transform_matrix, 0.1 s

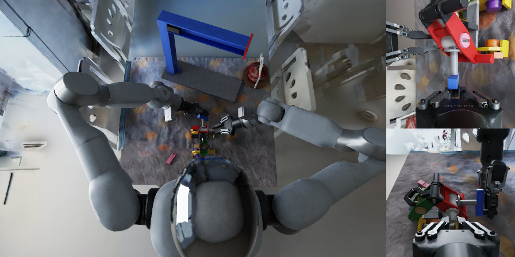R 346 -46 109, -2 69 -72, 100 2 -1, 17. L 437 -20 80, 2 -71 -70, -2 70 -71, 13. Camera -8 28 1217, 31 1 -95, 2 -100 -1
right matrix: -0.004 1.000 -0.022 0.346 0.722 0.018 0.692 -0.046 0.692 -0.013 -0.722 0.109; gripper: 0.017
left matrix: -1.000 -0.024 0.019 0.437 -0.030 0.703 -0.710 -0.020 0.004 -0.711 -0.704 0.080; gripper: 0.013

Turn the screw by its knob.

right matrix: -0.005 1.000 -0.023 0.347 0.720 0.020 0.693 -0.046 0.694 -0.013 -0.720 0.110; gripper: 0.000
left matrix: -1.000 -0.023 0.019 0.436 -0.030 0.702 -0.711 -0.026 0.004 -0.711 -0.703 0.091; gripper: 0.000
